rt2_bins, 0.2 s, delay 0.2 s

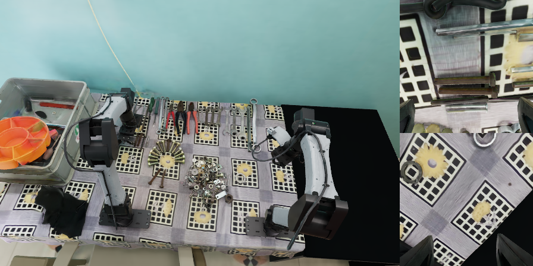R 224 -302 184, 12 11 -99, 63 -78 -1, 57. L 363 320 58, -1 0 -100, 99 -12 -1, 93. Camera -179 -10 977, 53 2 -85, 6 -100 1

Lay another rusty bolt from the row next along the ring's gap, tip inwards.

0 128 128 128 128 128 128 104 128 128 128 129 128 127 15
